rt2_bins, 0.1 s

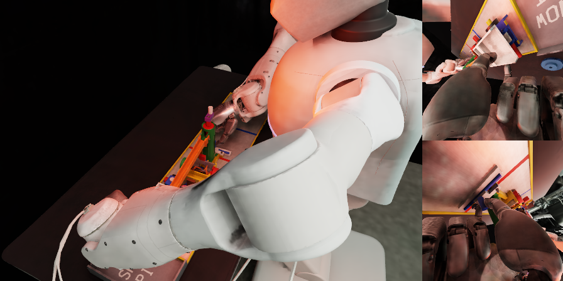R 362 -31 42, 3 41 -91, -100 8 0, 12, tips -48 -83 193, -46 -102 194, -28 -77 96, -8 -81 90, 9 -89 81. L 396 383 151, -19 -38 -90, 98 -8 -18, 28, tips -52 75 195, -52 112 195, -29 79 95, -10 81 91, 9 87 82. Camera 94 682 765, 27 -68 -68, -93 -36 0

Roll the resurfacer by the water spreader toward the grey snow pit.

0 128 131 128 128 128 128 255 128 128 128 128 128 128 128 128 128 128 128 128 128 128 128 128 128 128 128 128 128 181 128 128 128 128 128 128 128 128 128 128 128 128 128 128 128
